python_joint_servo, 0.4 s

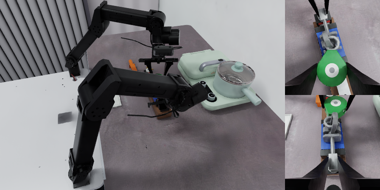R joints 9 109 81 -49 -46 -72, 368 -118 105, 3 74 -68, 100 -5 -1, 15. L joints -29 133 128 -78 29 75, 381 6 123, -13 -48 -87, -96 27 0, 50. Camera 136 -619 687, 19 68 -71, 96 -27 -1
right.servo_j([0.162, 1.909, 1.420, -0.860, -0.804, -1.260])
right.gripper.move(0.015)
left.servo_j([-0.507, 2.320, 2.235, -1.362, 0.500, 1.317])
left.gripper.move(0.050)

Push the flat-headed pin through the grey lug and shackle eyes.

right.servo_j([0.197, 1.911, 1.426, -0.826, -0.792, -1.219])
right.gripper.move(0.000)
left.gripper.move(0.038)
